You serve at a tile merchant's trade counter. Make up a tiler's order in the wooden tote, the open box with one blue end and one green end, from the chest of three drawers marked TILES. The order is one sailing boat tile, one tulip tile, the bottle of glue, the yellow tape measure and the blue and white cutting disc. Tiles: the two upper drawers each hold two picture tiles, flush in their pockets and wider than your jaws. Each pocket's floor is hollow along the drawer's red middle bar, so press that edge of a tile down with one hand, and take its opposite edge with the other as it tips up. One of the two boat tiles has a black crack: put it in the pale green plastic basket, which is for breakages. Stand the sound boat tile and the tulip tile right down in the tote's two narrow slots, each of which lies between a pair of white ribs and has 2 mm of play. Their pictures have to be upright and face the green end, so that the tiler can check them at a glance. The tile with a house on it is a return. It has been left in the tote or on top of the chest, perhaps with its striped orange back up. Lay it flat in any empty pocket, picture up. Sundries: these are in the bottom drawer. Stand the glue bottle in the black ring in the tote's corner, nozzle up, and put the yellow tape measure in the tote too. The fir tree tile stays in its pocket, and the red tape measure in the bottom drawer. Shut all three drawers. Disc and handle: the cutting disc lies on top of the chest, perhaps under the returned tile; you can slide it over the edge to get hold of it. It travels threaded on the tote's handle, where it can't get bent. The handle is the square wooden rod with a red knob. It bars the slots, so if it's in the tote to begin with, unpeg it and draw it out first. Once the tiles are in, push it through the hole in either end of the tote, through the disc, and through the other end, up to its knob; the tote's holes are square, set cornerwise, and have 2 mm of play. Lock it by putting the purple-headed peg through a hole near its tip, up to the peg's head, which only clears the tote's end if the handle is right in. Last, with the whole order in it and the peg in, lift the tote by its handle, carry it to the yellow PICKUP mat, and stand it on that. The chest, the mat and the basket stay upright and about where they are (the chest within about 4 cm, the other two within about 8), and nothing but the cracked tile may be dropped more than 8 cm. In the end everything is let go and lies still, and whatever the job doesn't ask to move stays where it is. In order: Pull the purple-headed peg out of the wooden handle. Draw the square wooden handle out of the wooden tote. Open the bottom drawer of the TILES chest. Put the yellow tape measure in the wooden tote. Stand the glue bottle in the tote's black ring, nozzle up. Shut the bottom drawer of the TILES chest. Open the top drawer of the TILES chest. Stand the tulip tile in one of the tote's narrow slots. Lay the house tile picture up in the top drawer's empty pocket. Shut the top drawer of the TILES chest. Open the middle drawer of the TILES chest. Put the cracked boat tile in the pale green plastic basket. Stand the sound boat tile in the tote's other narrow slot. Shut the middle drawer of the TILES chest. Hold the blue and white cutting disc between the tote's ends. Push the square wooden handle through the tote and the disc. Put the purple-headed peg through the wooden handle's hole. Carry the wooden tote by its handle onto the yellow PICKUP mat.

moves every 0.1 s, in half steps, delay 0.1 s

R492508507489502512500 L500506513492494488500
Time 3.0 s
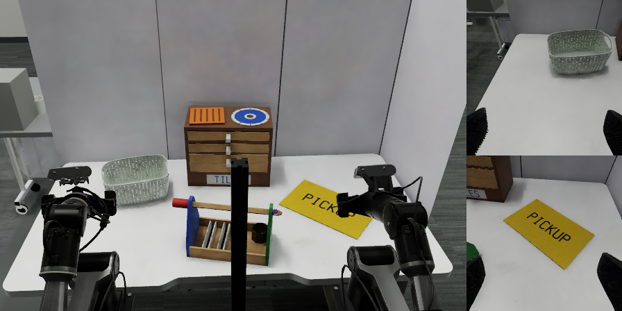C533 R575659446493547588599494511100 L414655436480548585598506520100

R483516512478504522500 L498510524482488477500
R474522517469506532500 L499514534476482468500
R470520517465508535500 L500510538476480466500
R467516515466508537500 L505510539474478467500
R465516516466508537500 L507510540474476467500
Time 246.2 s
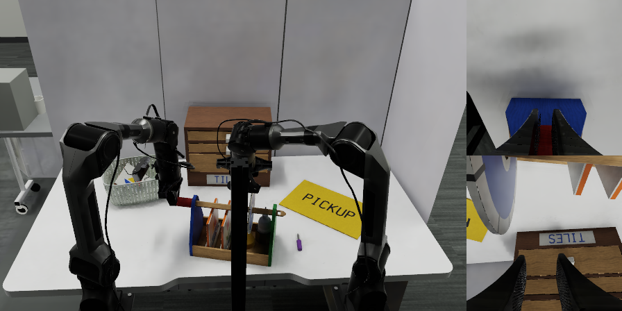C533 R506674486503585553400500507026 L458688476505600501517498599009

L511502496
L509502497
L508502497
L508502497
R500500500 L508502497
R498500501 L506502498
R497500499 L494492500
L479482501
L468474505
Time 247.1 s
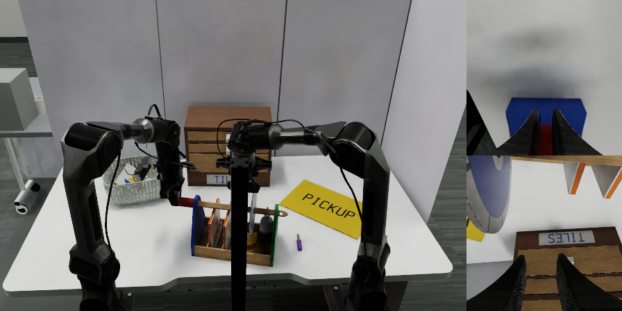C533 R506674486503585553400500507026 L459688476506600500517499598009

L456466508
R515496501499514509500 L458470508
R529490505496528518500 L468478505
R540486505493540523507 L477484501
R546484504492544526507 L480486503
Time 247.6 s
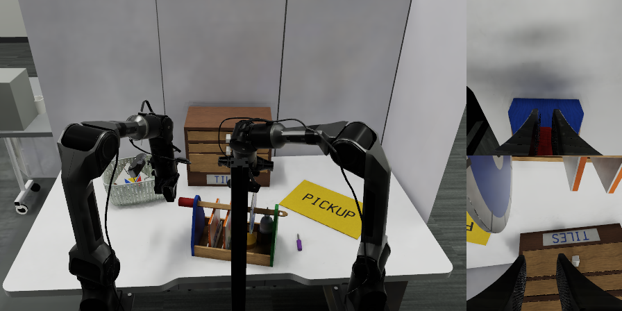C533 R508673487503586551401495514027 L456686477508600499517499599009

R546486499492544526500 L486460513512506498500
R547488497492546526500 L494436525521512495500
R547494495491544524500 L520424521527518491500
R544498493491542522500 L539426510525520487500
R535500492491532518500 L540444501518516490500
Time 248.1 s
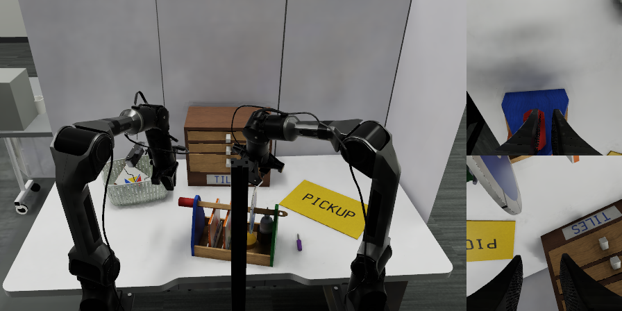C533 R516671488502589546412480543032 L457676480512599510523488597009

R532502489492530515500 L551458487513516489500
R530502488492528515500 L562466477511518488500
R532504489492530515500 L573466471513520487500
R525502492494522513500 L551474483509512490500
R524506490493522511500 L553474482509510489500
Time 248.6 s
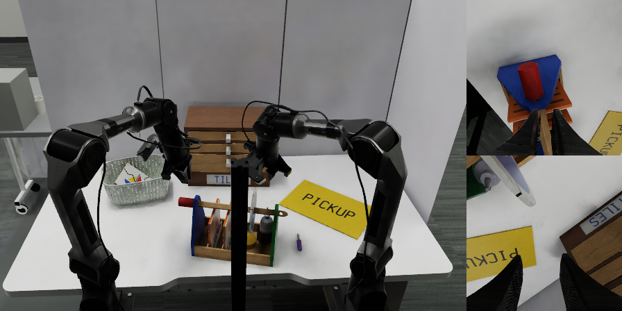C533 R521672487502591541424475560032 L469668476521597514535479591009

R524508490494524513500 L561472479511510488500
R526510489492530515500 L575468472512514485500
R520506491496522512500 L556474483511510488500
R518508490496522512500 L556470485510510486500
R520510489494524513500 L562466483512512485500
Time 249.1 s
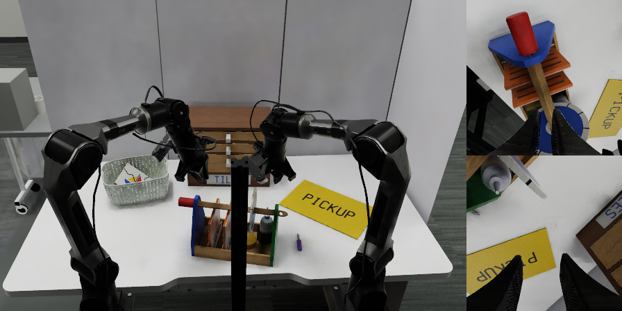C533 R526674486502593537436473572032 L481664470529594516542472586009

R523514488492530515500 L575458479515514482500
R518510490496524512500 L556466485512510485500
R518510490496524512500 L557464487512510485500
R520512489496526514500 L562460483514512485500
R523514488494528515500 L575454479515514482500
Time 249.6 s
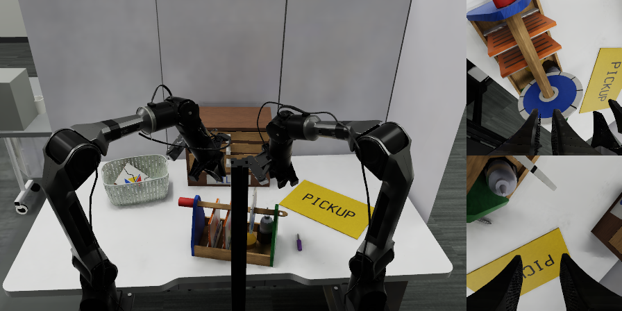C533 R530677484502595533450473582032 L493658465539590518548463580009

R518510490496522512500 L555466488512510485500
R516510490495522510500 L554472486512510485500
R518514490494526513500 L561474479513512487500
R523516488494530513500 L573470471514516485500
R518512490495524510500 L556478483511510488500
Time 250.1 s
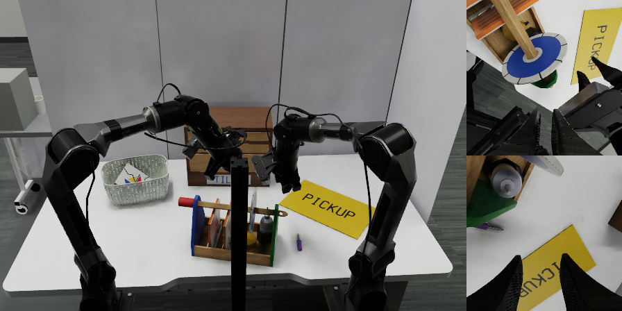C533 R534680483501596528466474590032 L506651459550584520551453572009

R521514487494530513500 L529490499533542504500
R525518485492536515500 L511498509556576517500
R530524483491544516500 L506500511577604527500
R532524483491548516500 L506500511584614529500
R532522483491550516500 L504500511586616530500
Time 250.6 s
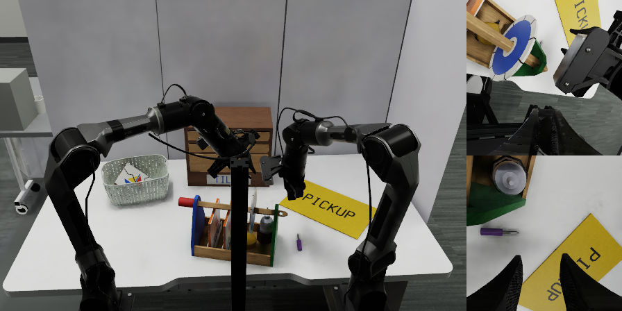C533 R539684480499597522490478597032 L511649456554582519577442528009

R530520483491550516500 L504500511586616530500
R528518484491550516500 L503502509586616530500
R526518485491550516500 L501502510584616531500
R525516485491550516500 L501502510585616532500
R523514486491550516500 L499504511587616532500
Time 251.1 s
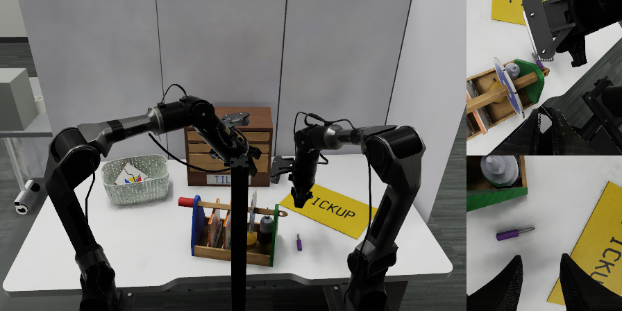C533 R545689477497599516525486596032 L511649455555581518569469434009

R521514487492550515500 L499504511560578522500
R518514485492550513500 L499504511532542512500
R516514486492550513500 L499504511512512504500
R514514485492550513500 L499504511505502503500
R512514485490550514500 L499504511
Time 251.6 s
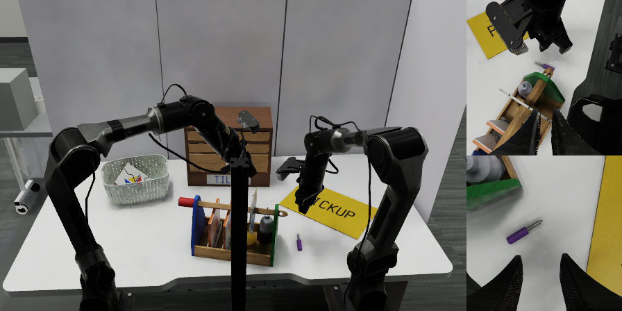C533 R550693475494599510556495583032 L511649455555582518534498406009

R509516484490552514500 L499504511
R505518484490552514500 L499502509
R502522482489552512500 L500500506
R500524481489550512500 L500500506
R499528479489550512500 L501498504
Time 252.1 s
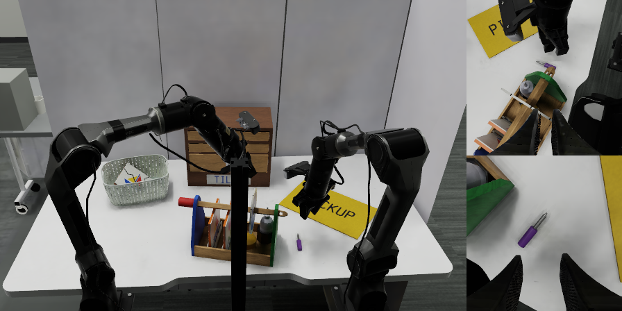C533 R551696472489599506581505559032 L511650456554582519534499406009

R498532475487550511500
R498534475486552509500
R497534473486548509500
R498532475487542506500
R499528477489536506500
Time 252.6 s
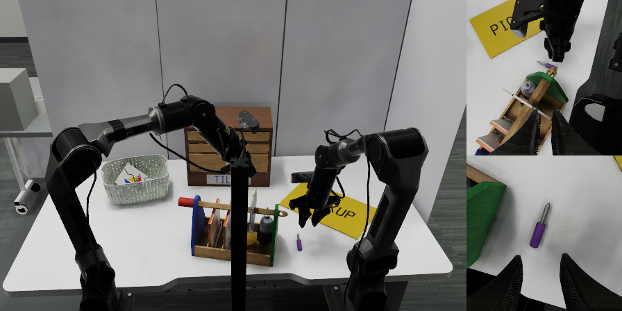C533 R551702467484599503595514529032 L511650456554582519535499406009

R501520485492524503500
R502516487494520502500
R502516487494518502500
R501518483492520503500
R501520483492522503500
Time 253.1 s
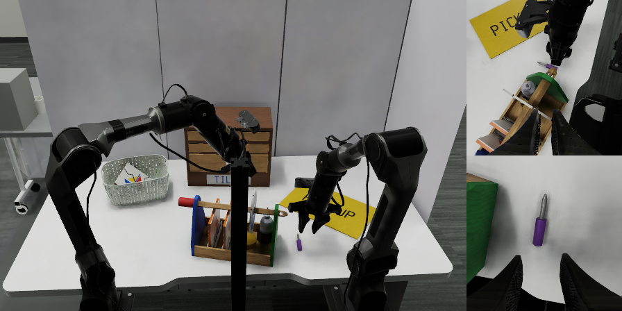C533 R550705465483598501598517514032 L511650456554582519535499406009

R501520483492522501500
R502514487494518500500
R501510489496510501500
R501506491496506501500
R501506491
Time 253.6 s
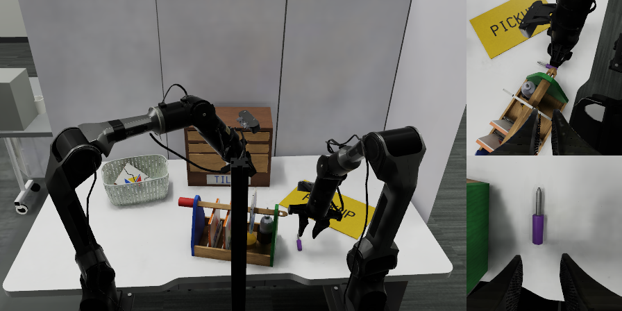C533 R550707463482598500598518503032 L511650456554582519535499406009

R502506493
R502506493
R502504493
R501502496
R501502497
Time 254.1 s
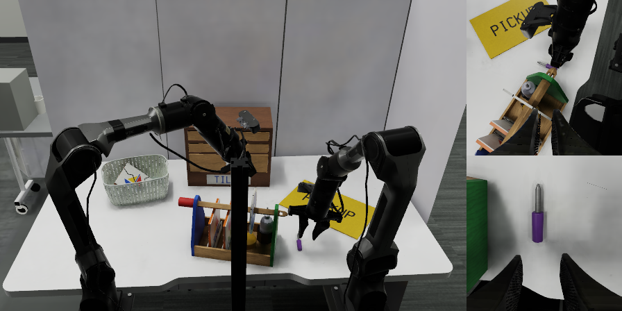C533 R550708462482598499598518502032 L511650456554582519535499406009

hold
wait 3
R491520505500502500500
R484540510500506500500
R482550510500506500500
R480548511502506499500
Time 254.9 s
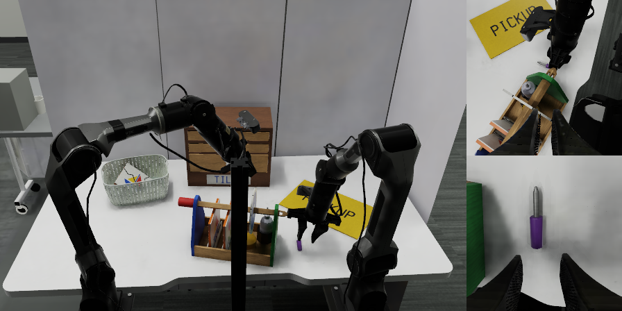C533 R549712463482598499598518499032 L511650456554582519535499406009

R484538508
R487530504
R490522501
R494518500
R496512499
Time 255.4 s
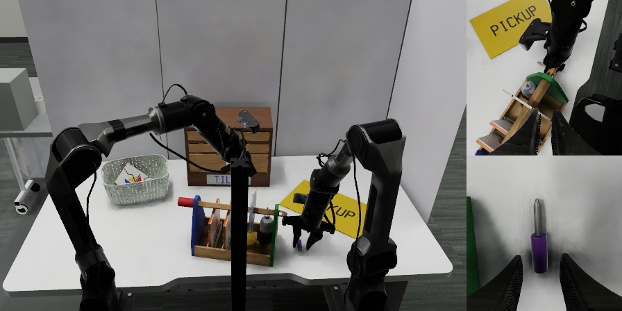C533 R547719464482598500598518496032 L511650456554582519535499406009

R496506499
R497502497
R497500497
R497500497500498500468
R497500497500498500468
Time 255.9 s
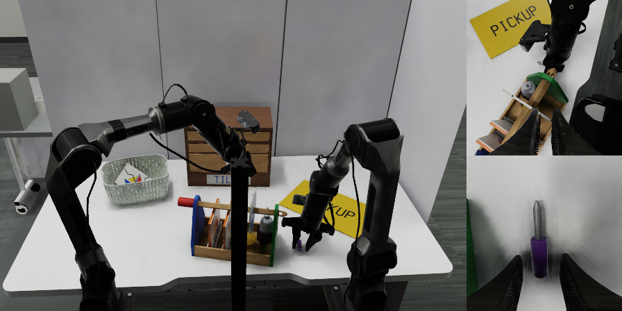C533 R547720464482598500598518496025 L511650456554582519535499406009

R497500499500498500483
R499500498500498500488
R500500500500500500488
R500500500500500500488
hold
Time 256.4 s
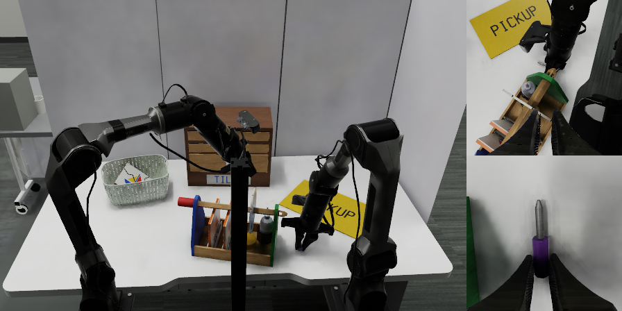C533 R547720464482598500598518497013 L511650456554582519535499406009

hold
R509474501
R517446501
R529436511509496495490
R537440523515492489490
R542456543526488483490
R545466557535484480490
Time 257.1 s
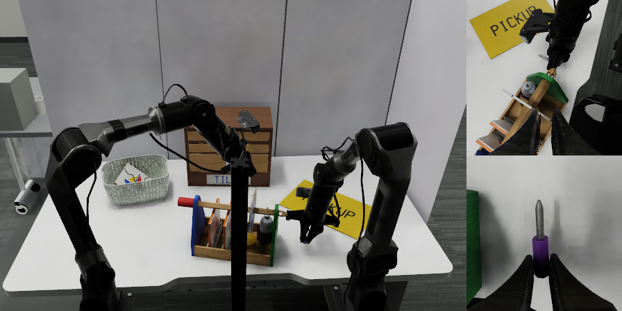C533 R550712465485599503599515501013 L511650456554582519535499406009

R542470568542482480490
R538468576547482482490
R527468573546480486490
R519468569545480491490
R507466565547476495490
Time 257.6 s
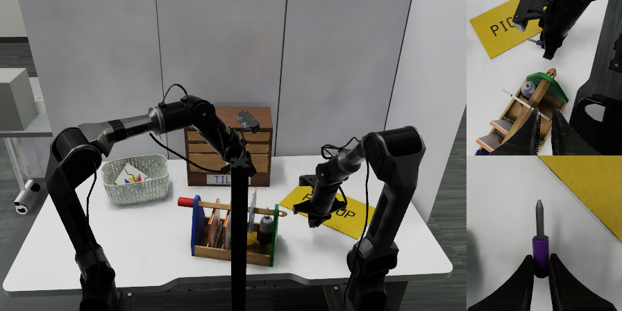C533 R557707477494596528599501516012 L511650456554582520535499406009

R498466562547474501490
R490466556546474504490
R486466551546472505490
R484460548546472505490
R486456545548472505490
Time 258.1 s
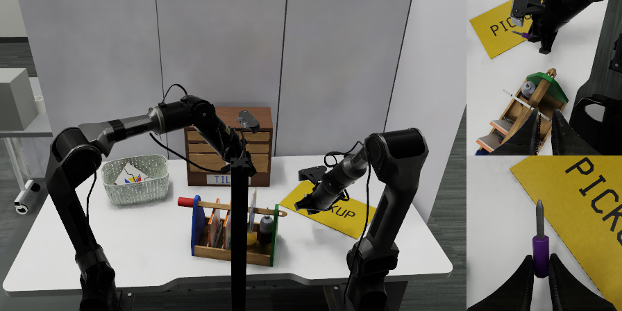C533 R556704487486584552594495533012 L511650456554582520535499406009

R488450540549472500490
R489446535549474500490
R483444525545472502490
R474442515543466502490
R463440504537460504490
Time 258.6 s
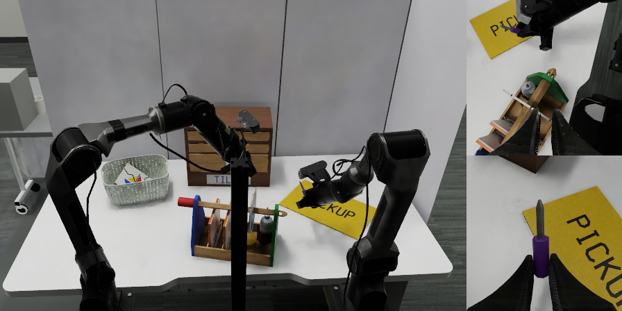C533 R553697493472566570587486548012 L511650456554582520535499406009

R456438496534458506490
R453436486530456507490
R453436480528454507490
R454434476526454508490
R454432471526454508490
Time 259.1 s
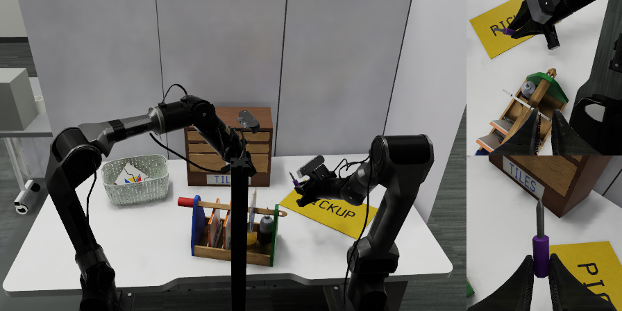C533 R545686492449550570570476567012 L511650456554582520535499406009

R459428467525454506490
R464424463523454507490
R468426456521452506490
R471432446516452505490
R483452462547450478490
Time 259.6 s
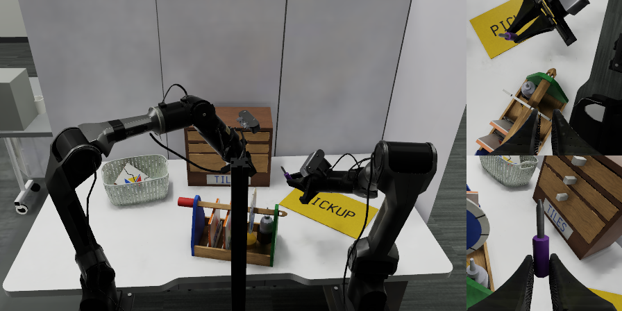C533 R538674484427538556547469582012 L511650456554582520535499406009

R491472480581450453490
R498484494609450436490
R503486501619450428490
R503488503619452428490
R503488503619452428490
